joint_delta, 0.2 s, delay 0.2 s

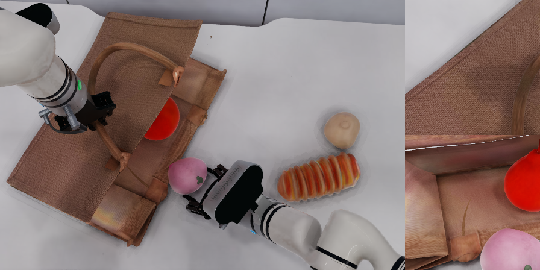R joints 39 110 30 65 -148 18 16, 361 47 25, 38 58 -72, 83 -55 0, 55. L joints -83 -69 3 -60 -130 49 129, 425 217 158, 9 -8 -99, 49 -86 11, 13. Camera 162 31 937, 31 2 -95, 7 -100 0

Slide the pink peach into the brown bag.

R589579520399525497504500 L500500500500500500500487
